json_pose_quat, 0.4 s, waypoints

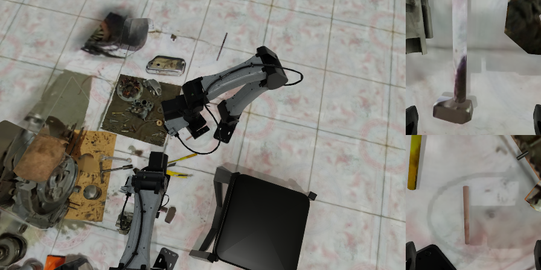R 123 -209 101, 5 10 -99, 87 -49 -1, 97. L 122 82 113, 12 14 -98, 19 -98 -12, 97. Camera -60 79 1076, 12 -27 -96, -91 -41 0
{"right": {"position": [0.123, -0.209, 0.101], "rotation": [0.031, -0.863, -0.502, -0.048], "gripper": 0.097}, "left": {"position": [0.122, 0.082, 0.113], "rotation": [0.065, -0.992, -0.089, -0.066], "gripper": 0.097}}

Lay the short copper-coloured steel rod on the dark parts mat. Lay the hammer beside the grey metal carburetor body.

{"right": {"position": [0.124, -0.208, 0.101], "rotation": [0.032, -0.863, -0.502, -0.050], "gripper": 0.098}, "left": {"position": [0.115, 0.100, 0.114], "rotation": [0.110, -0.989, -0.085, -0.052], "gripper": 0.098}}
